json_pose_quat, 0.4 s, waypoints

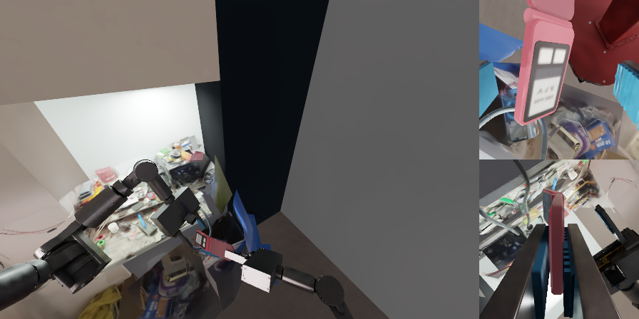R 325 35 165, 41 89 -22, -64 45 62, 7. L 383 162 185, -19 -43 -88, -90 43 -1, 73. Base. Camera 56 1 757, 81 0 -58, 0 -100 0
{"right": {"position": [0.325, 0.035, 0.165], "rotation": [0.381, -0.174, 0.762, 0.494], "gripper": 0.007}, "left": {"position": [0.383, 0.162, 0.185], "rotation": [0.203, 0.519, -0.820, 0.133], "gripper": 0.073}, "base": [0.000, 0.000, 0.000]}

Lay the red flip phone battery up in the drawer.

{"right": {"rotation": [0.180, 0.102, 0.774, 0.598], "gripper": 0.000}, "left": {"position": [0.390, 0.178, 0.172], "rotation": [0.224, 0.519, -0.813, 0.142], "gripper": 0.074}}
